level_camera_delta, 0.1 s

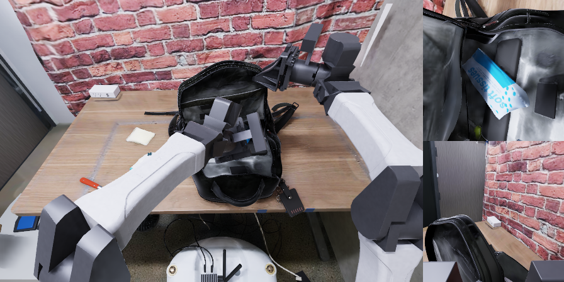R 129 295 530, -87 0 48, 48 -8 87, 22. L 24 459 417, 36 68 64, 22 60 -77, 56. Camera 632, -1 73 69, 100 2 0

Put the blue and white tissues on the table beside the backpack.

R498503498500500500497 L499520513495525519501
